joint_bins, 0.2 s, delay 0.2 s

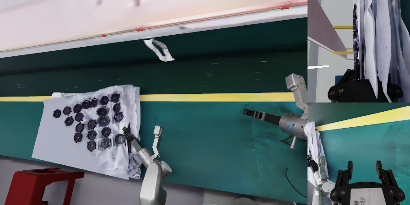R joints 39 46 -40 -128 148 19 -70, 378 -27 193, 38 59 -71, 0 -77 -64, 46. L joints 38 20 -6 -116 55 50 18, 311 507 101, 66 75 -1, 1 -2 -100, 11. Camera 157 -7 945, 30 40 -87, 14 -91 -38

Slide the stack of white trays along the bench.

128 128 128 128 128 128 128 167 127 117 130 126 143 126 121 0
